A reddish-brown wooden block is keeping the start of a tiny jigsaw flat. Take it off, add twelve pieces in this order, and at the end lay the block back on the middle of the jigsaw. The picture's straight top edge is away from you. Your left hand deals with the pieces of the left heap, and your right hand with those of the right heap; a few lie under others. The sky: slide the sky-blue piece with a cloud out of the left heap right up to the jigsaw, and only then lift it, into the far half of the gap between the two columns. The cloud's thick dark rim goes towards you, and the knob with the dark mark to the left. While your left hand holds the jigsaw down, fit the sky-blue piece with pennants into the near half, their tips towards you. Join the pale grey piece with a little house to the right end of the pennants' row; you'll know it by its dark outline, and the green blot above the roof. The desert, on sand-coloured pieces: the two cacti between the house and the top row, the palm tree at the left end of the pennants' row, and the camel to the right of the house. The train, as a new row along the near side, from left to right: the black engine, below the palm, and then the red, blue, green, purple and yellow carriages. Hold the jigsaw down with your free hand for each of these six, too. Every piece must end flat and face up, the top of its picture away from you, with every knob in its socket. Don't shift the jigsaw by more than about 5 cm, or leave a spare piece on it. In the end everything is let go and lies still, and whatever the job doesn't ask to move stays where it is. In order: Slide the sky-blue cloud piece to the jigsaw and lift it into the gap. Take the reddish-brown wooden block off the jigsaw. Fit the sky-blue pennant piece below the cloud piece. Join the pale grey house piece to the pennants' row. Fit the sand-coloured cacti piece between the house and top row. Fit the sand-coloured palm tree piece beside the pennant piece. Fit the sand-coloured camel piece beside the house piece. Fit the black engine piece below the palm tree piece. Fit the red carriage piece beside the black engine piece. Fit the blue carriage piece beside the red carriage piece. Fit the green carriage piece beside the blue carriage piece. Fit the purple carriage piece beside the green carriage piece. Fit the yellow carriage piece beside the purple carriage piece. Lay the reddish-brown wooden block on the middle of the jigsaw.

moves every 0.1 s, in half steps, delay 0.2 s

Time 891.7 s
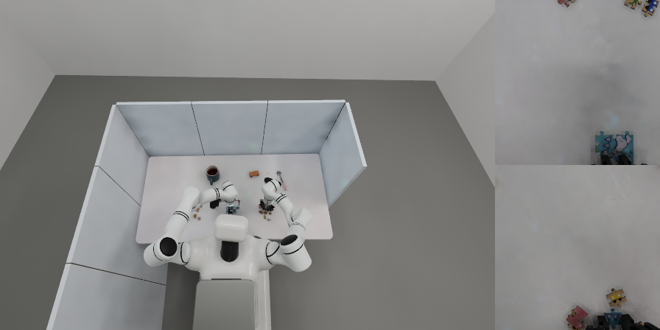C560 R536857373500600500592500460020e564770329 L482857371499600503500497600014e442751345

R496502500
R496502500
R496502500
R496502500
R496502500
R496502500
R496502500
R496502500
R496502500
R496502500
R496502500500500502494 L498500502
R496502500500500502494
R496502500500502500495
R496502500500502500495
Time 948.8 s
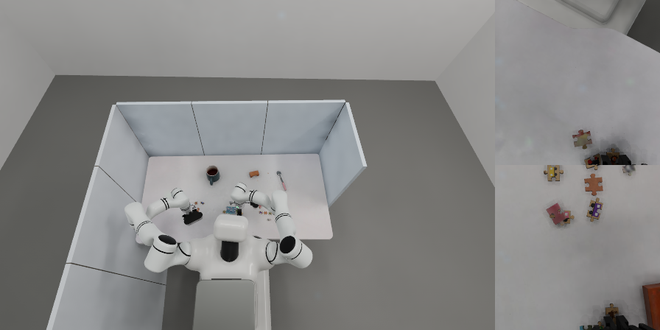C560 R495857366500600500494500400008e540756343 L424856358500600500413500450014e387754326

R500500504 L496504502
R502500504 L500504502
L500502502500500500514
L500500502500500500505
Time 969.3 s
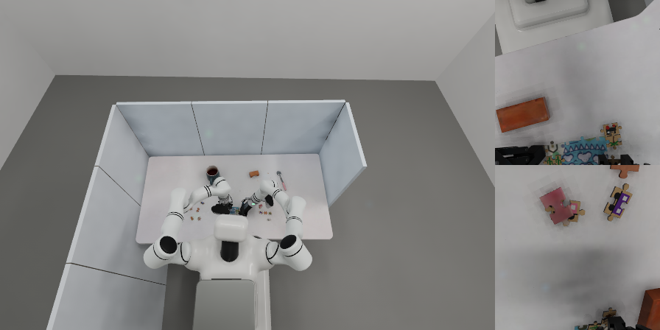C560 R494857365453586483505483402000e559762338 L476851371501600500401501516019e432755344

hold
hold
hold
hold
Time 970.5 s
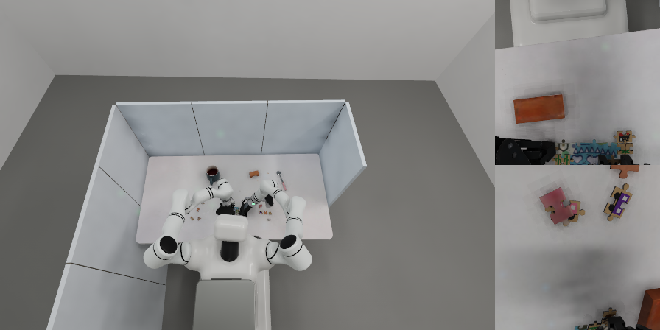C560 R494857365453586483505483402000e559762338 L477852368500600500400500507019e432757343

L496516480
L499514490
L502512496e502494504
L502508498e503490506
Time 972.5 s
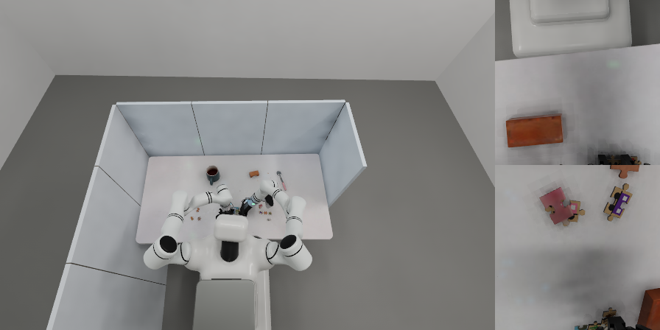C560 R494857365453586483505483402000e559762338 L476856364500600500400500506019e431758342

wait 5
L498500500500498500514
hold
L500500500500500500496
L500500500500500500490
L500500500500500500494
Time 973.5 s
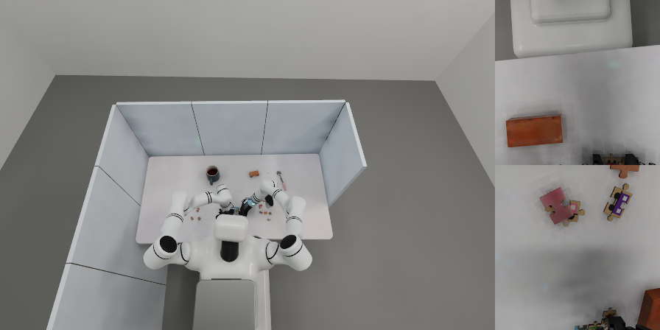C560 R494857365453586483505483402000e559762338 L476856364500600500400500505028e430758342

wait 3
L500498500
L500494500
L501496508500500500494
L502500516500500500494
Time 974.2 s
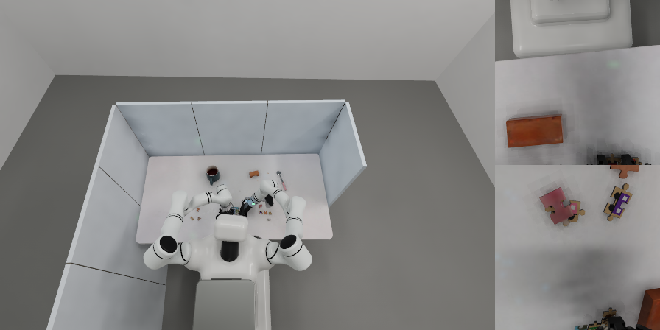C560 R494857365453586483505483402000e559762338 L476856364500600500400500506021e431758343

L503502510
L508504499
L506504497
L506502497e505490506
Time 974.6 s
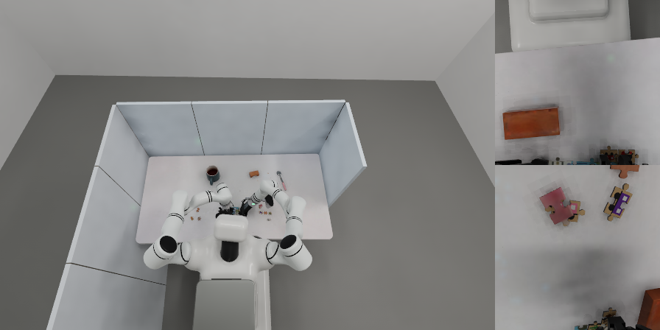C560 R494857365453586483505483402000e559762338 L476857366500600500400500506016e431757343

L504502498e505488508
hold
hold
hold
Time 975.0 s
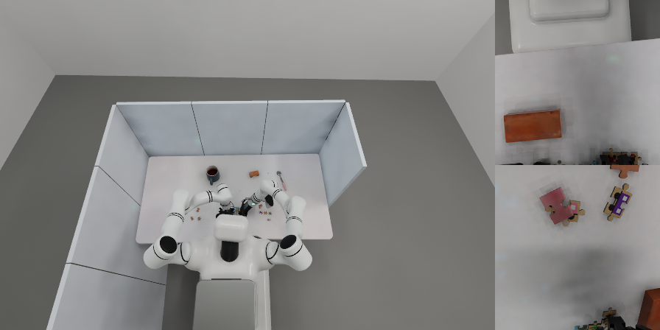C560 R494857365453586483505483402000e559762338 L476857365500600500400500506016e432756343

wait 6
L500502500
hold
hold
hold
hold
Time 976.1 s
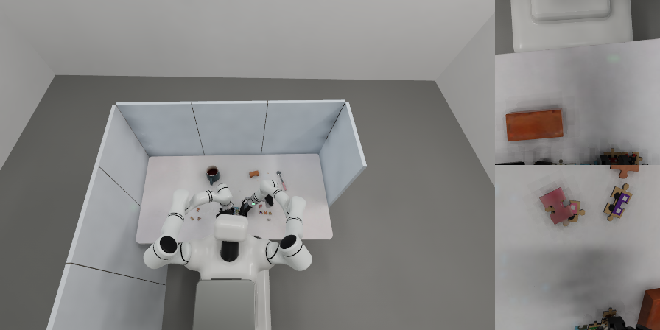C560 R494857365453586483505483402000e559762338 L476857365500600500400500505016e431756344

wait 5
L500492500
L500480500
L492468505500516500500
L487464507500532500500
L468470517500558500500
L452478523500582500500
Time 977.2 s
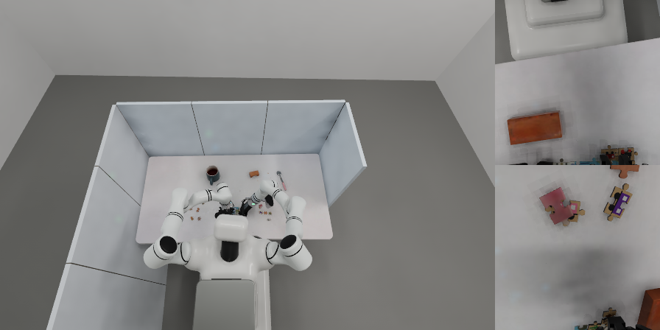C560 R494857365453586483505483402000e559762338 L475852366500600500402500518016e429754345

L437488530500586502500
L435494531500586500500
L433498531500586498500
L431500531500586500500
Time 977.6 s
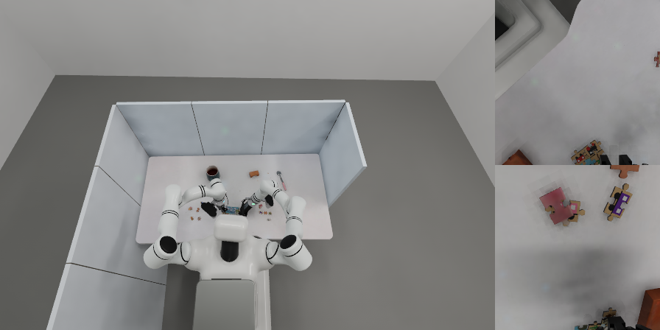C560 R494857365453586483505483402000e559762338 L465850370500600500436500576016e422749347

L431502531500584500500
L433504531500586500500
L438504526500584500500
L446504523500582498500e471504489
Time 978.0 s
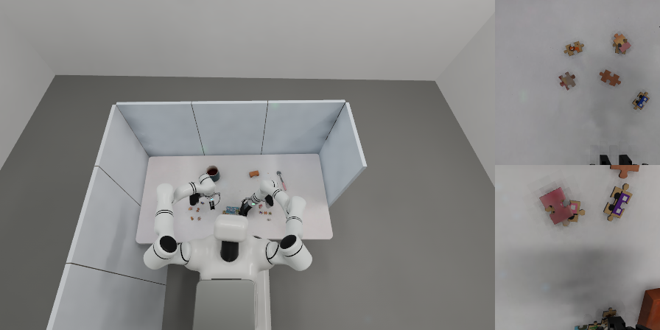C560 R494857365453586483505483402000e559762338 L450850377500600500509500600016e413747346

L465502515500554498500e479506490
L479502506500528500500
L494500501500514500500
hold
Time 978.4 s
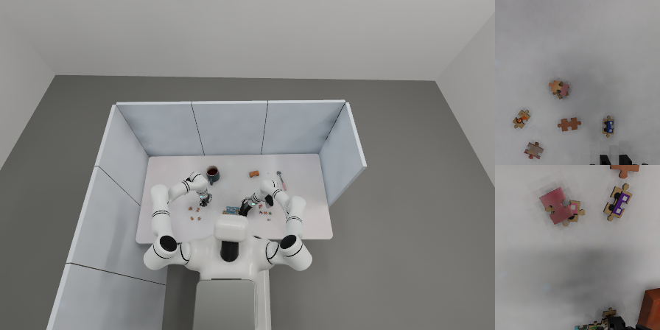C560 R494857365453586483505483402000e559762338 L444851379500600500545500590016e410747345

hold
hold
L490504505500498500510
L481508508500500500510
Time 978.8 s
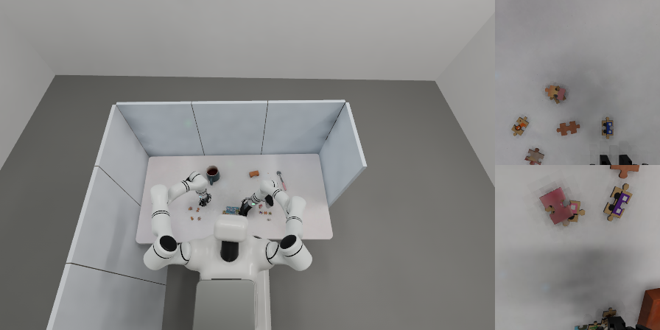C560 R494857365453586483505483402000e559762338 L444851380500600500545500589016e410747345

L471514513500500500507
L467516515
L475518513500496500495
L489518507500498498495
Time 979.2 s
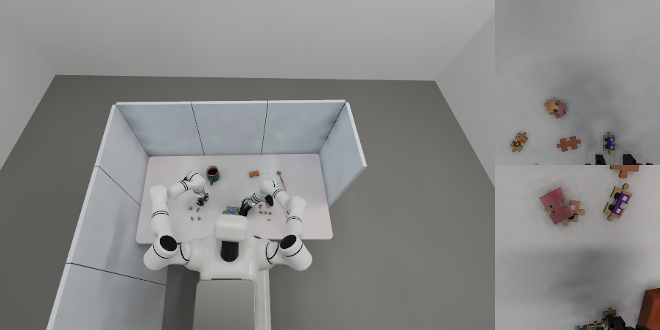C560 R494857365453586483505483402000e559762338 L437853383499600500546500589025e409748344

L500516502
L504512498
L506508497
L504508498
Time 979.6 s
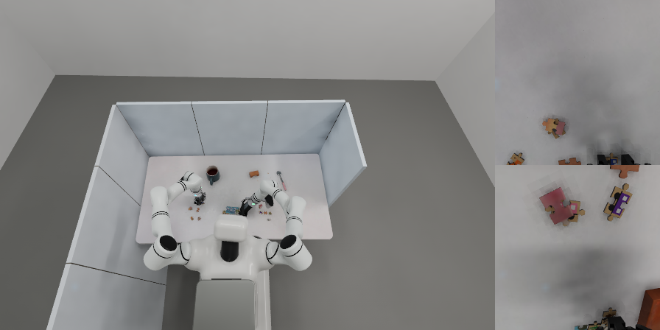C560 R494857365453586483505483402000e559762338 L435856384500600500545500589021e409750344

L504506498
L504504498
hold
hold
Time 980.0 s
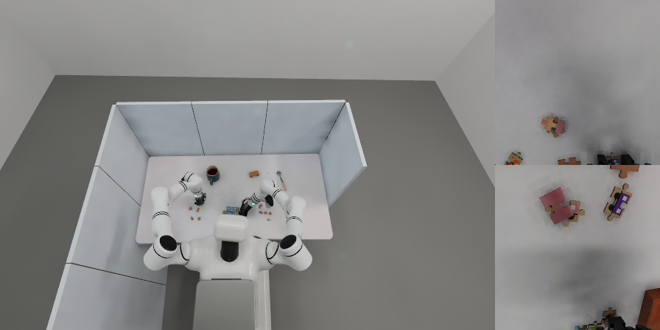C560 R494857365453586483505483402000e559762338 L436857384500600500545500589021e410750343

L504502498498500500494
L504504498498500500494
L504504500
hold
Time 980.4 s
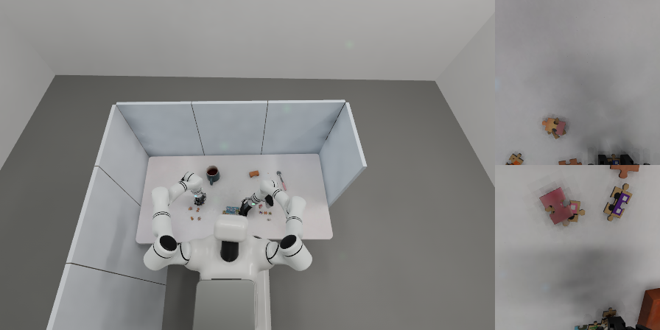C560 R494857365453586483505483402000e559762338 L436858384500600500545500589016e410751344

hold
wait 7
L502502498500500500495
L502502498500500500495
hold
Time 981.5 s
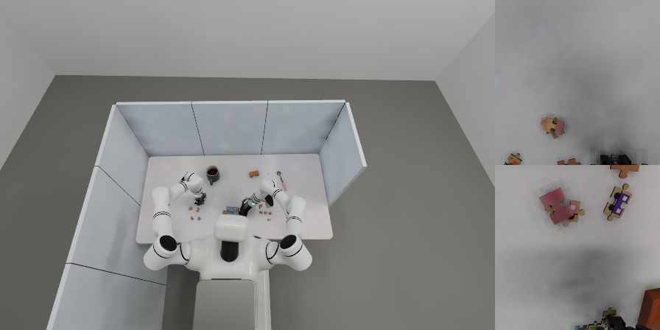C560 R494857365453586483505483402000e559762338 L436858384500600500545500590014e411751344

hold
hold
L502500498500500500506
hold
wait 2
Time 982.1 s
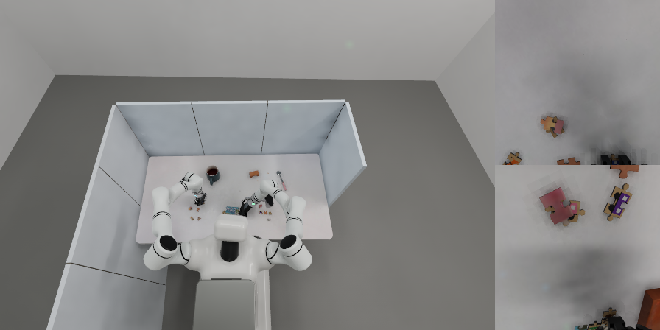C560 R494857365453586483505483402000e559762338 L436858384500600500545500589014e410750344

hold
L500488498
L500476498
L508462497500496500500
L518454496500492500500
L559460482500486500500
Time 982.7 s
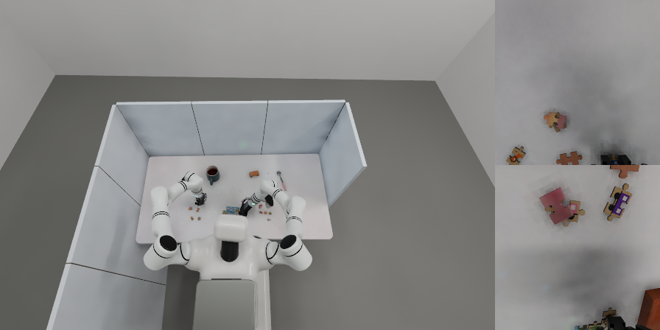C560 R494857365453586483505483402000e559762338 L437854382500600500543500590014e410749344

L590470471502480500500
L618486458500484500500
L626498451500484502500
L635508446500486500500
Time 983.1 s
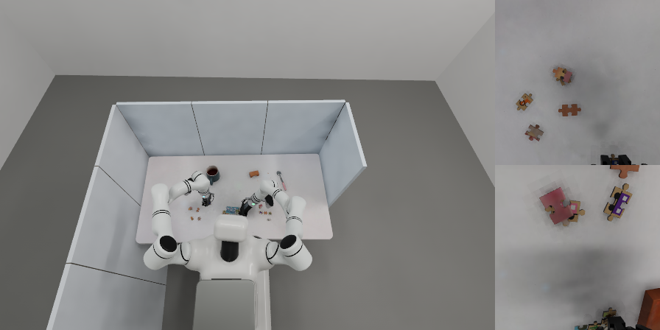C560 R494857365453586483505483402000e559762338 L453848377500600500529500596014e415747346

L635512446500486500500
L618512452500484500500e599526488
L608510455500484500500e593522481
L565508469498490502500
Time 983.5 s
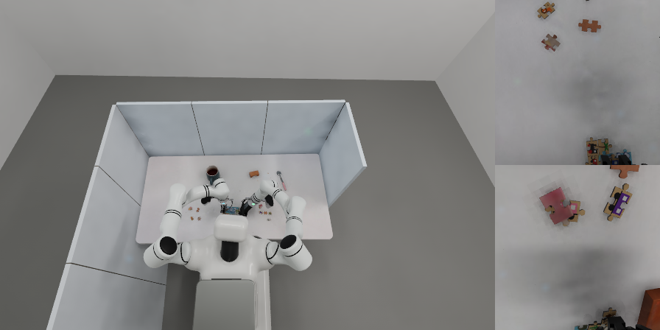C560 R494857365453586483505483402000e559762338 L479850368501600500515500599014e432749347

L538504480498496500500
L510500495
L504498498
hold
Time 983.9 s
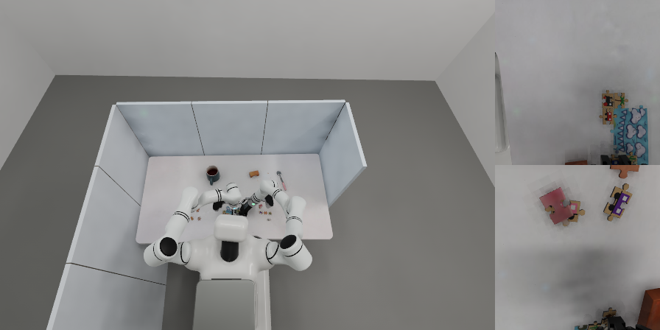C560 R494857365453586483505483402000e559762338 L488851363500600499508501600014e442752345

hold
L490502503
L480506504
L467512507
L461516508
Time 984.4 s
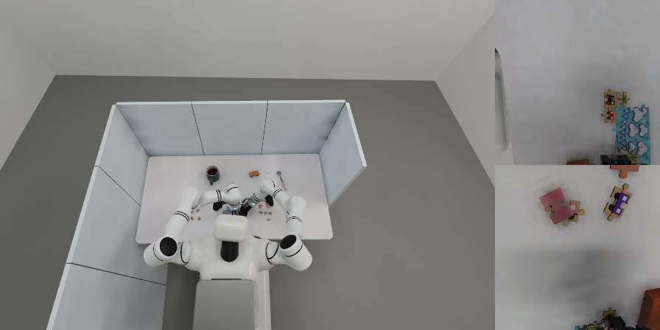C560 R494857365453586483505483402000e559762338 L487852363500600499509501600014e440752345

L467516507
L477514506502498500500
L488512503
L494510503
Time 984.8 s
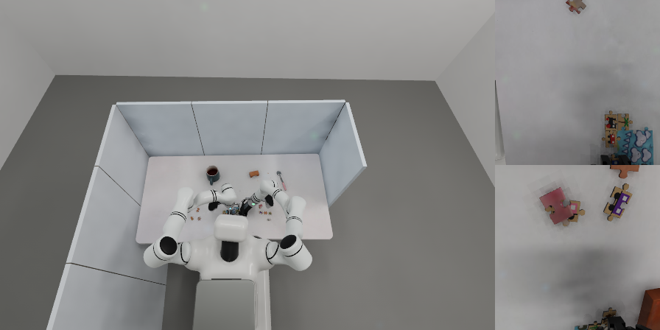C560 R494857365453586483505483402000e559762338 L481855364500600500508500600014e436753345

L498508502e506492503
L498508500e506490503
L502500504
L498500504
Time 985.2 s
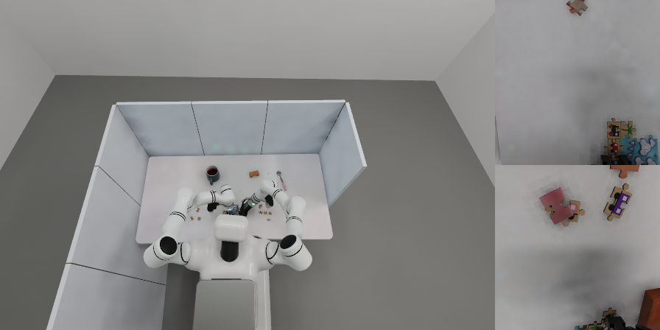C560 R494857365453586483505483402000e559762338 L481857364500600500508500600014e435754345

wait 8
L498500502
hold
hold
hold
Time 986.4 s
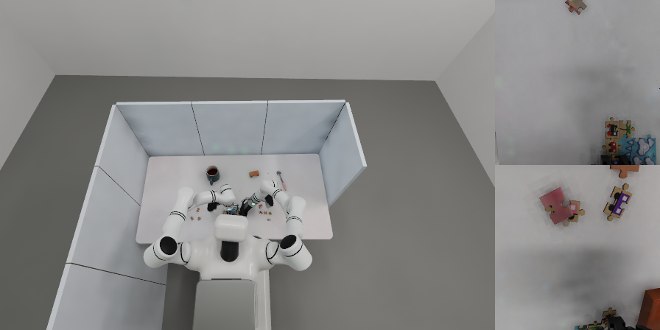C560 R494857365453586483505483402000e559762338 L480857364500600500508500600014e435753345

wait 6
L500502498
hold
hold
hold
L500502500500500500514
hold
L500500500500500500496
L500500502500500500491
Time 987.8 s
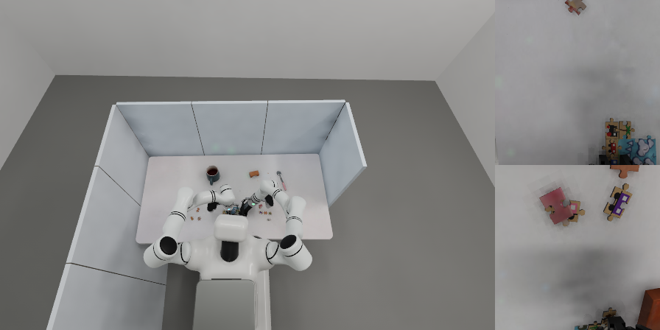C560 R494857365453586483505483402000e559762338 L480857364500600500508500600024e435753345

L500500500500500500494
hold
hold
hold
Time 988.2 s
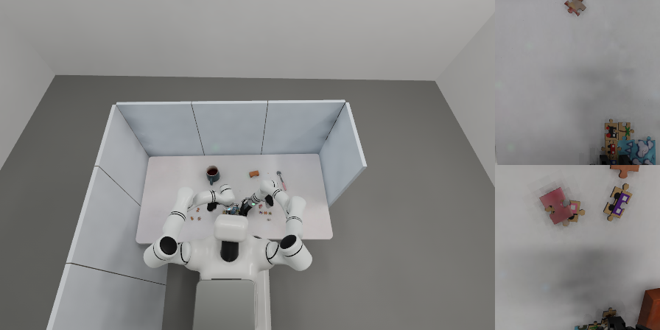C560 R494857365453586483505483402000e559762338 L480857364500600500508500600016e435753345

L500498500
L500494500
L500496500500500502495
L500498502500500502495
L502502500
L502504498
hold
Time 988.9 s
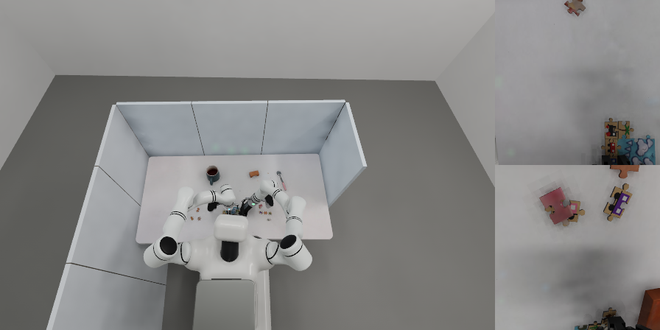C560 R494857365453586483505483402000e559762338 L480857364500600500508500600011e436753345

L500502500
L500504502
L500504502e504490504
Le503488506
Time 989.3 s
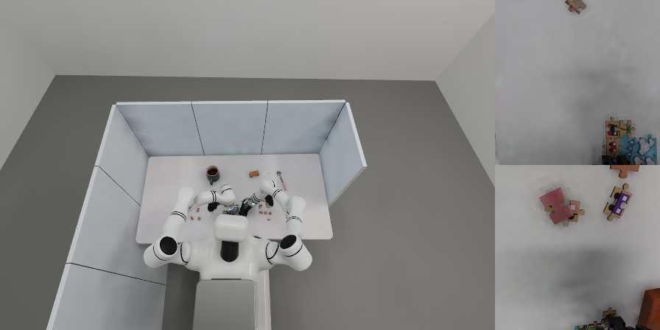C560 R494857365453586483505483402000e559762338 L480857364500600500508500600011e436753345

hold
hold
hold
hold
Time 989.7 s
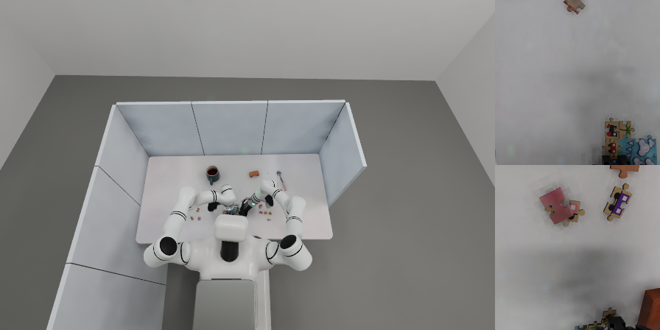C560 R494857365453586483505483402000e559762338 L480857364499600500508500600011e436752346

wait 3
R502490500 L500494500
R502478500 L500488500
R514466503503498494525 L496482502501504492490
R528460503507496487525 L495480507502510484490
R569470507514490479519 L484488518509520471500
R605480510519486470500 L480492522514526460500
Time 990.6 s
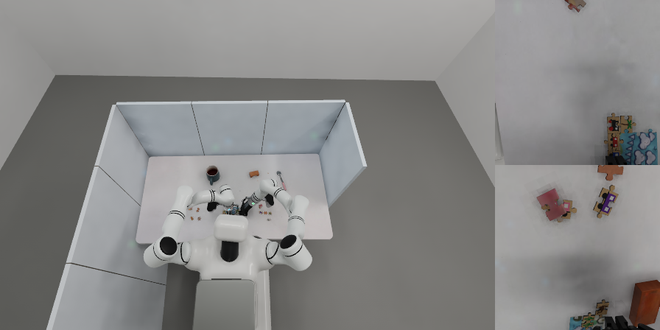C560 R496851364457589484505484401022e564758339 L481855363506600500513499599000e429751345

R634494509521486464500 L468496523516526458500
R642502510519486464500 L466498523518526458500
R630508509517486464500e539484486 L468502519518522458500
R613506509517486464500e525492489 L474502519518518458500
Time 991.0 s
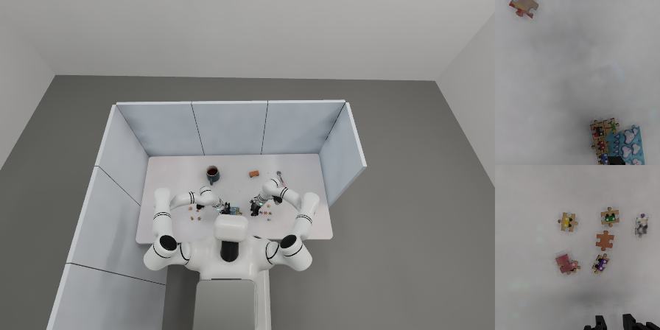C560 R524850365484599494514496401025e575752338 L478853367541591507536477590000e405755338

R567504503510490477500 L479504512511508473500
R534500503505494485500 L486508503504500483500
R510498503503498494500 L496508500503502492500
R500496504 L498512498
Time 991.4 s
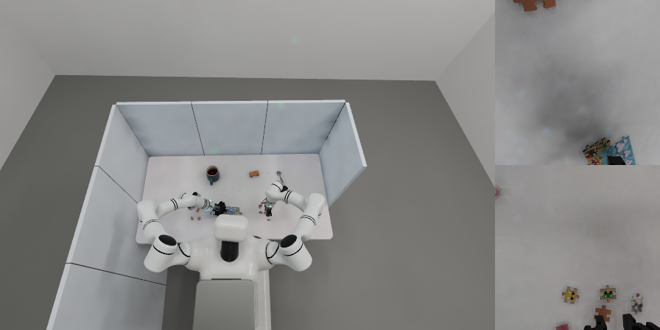C560 R537851366500600499520499402025e578750337 L475854370557581510539462584000e395759330

R498496502 L504510500
L502508502
L502506500
L500504500
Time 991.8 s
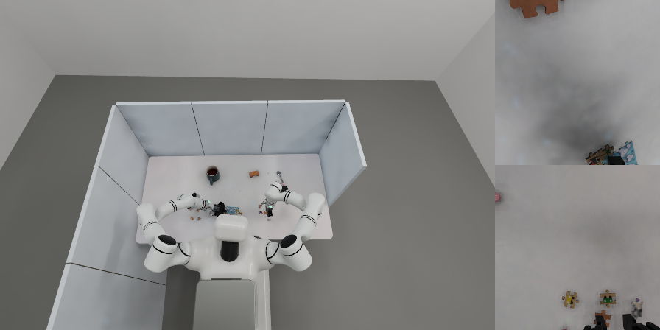C560 R537851366500600500520500402025e578750338 L475856369558581510538462584000e395761328

hold
L498502500
hold
hold
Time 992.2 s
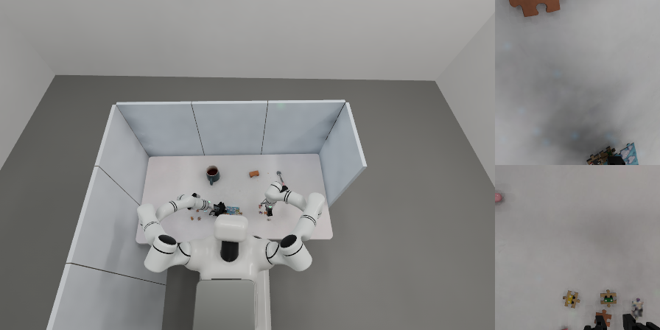C560 R537850366500600500520500402025e578750338 L475856369558581510538462584000e395762327

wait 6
R504506500
R508510501
R514516501
R516520500
R514520499
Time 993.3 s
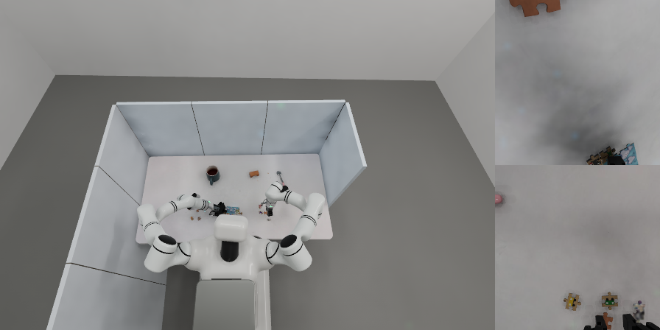C560 R539852367500600500520500402025e579750337 L475856369558581510538462584000e395762327

R508520497
R502518498
R500514498
R500510498
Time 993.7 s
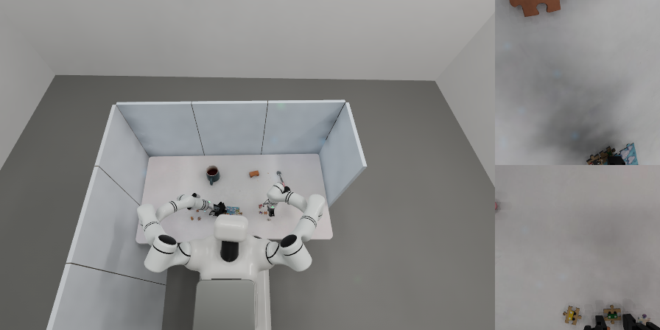C560 R541855367500600500520500402025e579751336 L475856369558581510538462584000e395762327

R500510496
R500508496
R498506496
R500504498
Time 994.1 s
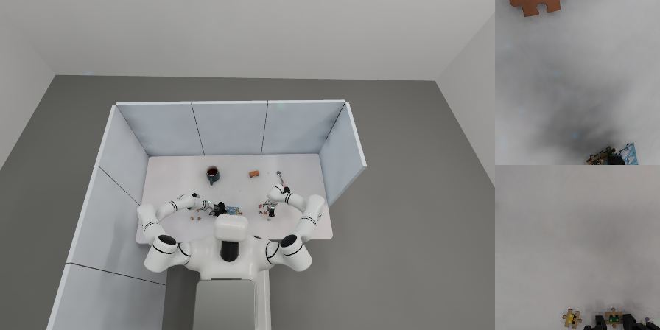C560 R541856367500600500520500402025e578752336 L475856369558581510538462584000e395762327

R500504498
R500506498498498500495
R500508498498498502495
R498504498
hold
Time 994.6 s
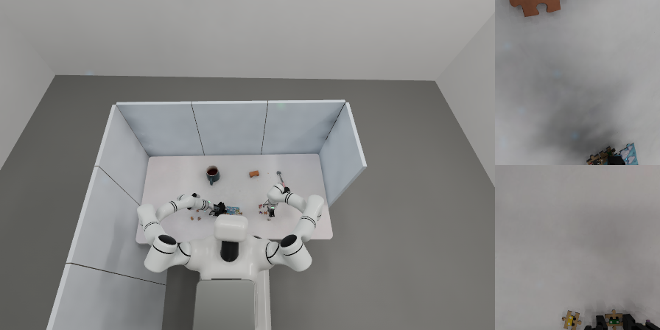C560 R541857367500600500521500402021e578752336 L475856369558581510538462584000e395762327

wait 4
R498502498500500500494
R498502498500500500494
R498502500500500500495
R498502500500500500495
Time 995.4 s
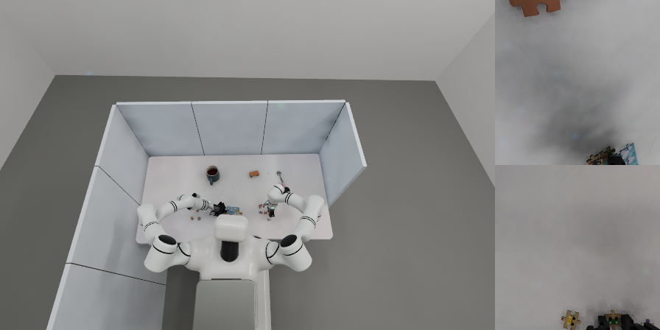C560 R541857367500600500521500402019e578752336 L475856369558581510538462584000e395762327

R498502500500500500495
R498502500500500500506
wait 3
R500490500
R498476500
R490462501500520500500
R479456506502538500500
R440464508500566498500
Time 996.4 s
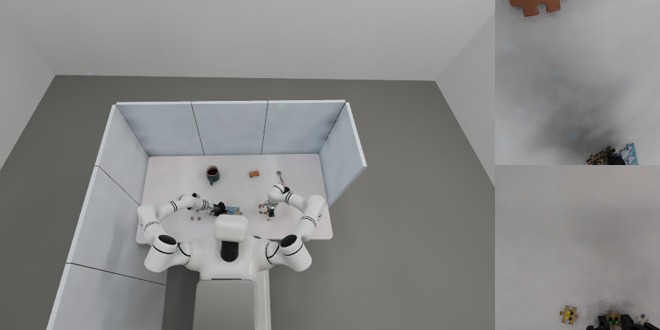C560 R540853366500600500514500401019e577752337 L475856369558581510538462584000e395762327

R409474511500592498500
R372488509500596500500
R366498507500596500500
R358506506500596500500e370536511
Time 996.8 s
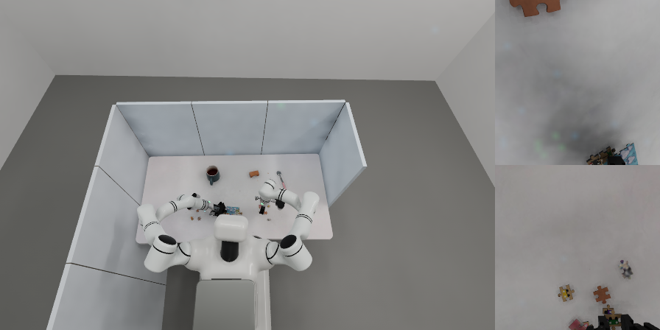C560 R523848368500600500450500413019e566753341 L475856369558581510538462584000e395762327

R358510504500596500500e359526500
R373512496500594500500
R387510499500592500500
R430506501500564500500
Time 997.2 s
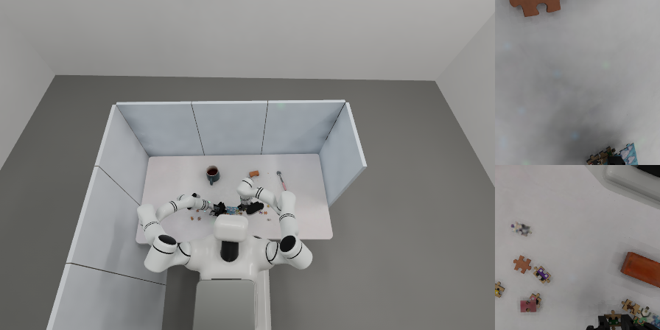C560 R496850370500600500404500473019e543758342 L475856369558581510538462584000e395762327

R460500498500534500500
R488500501500516498500
R494498501
hold
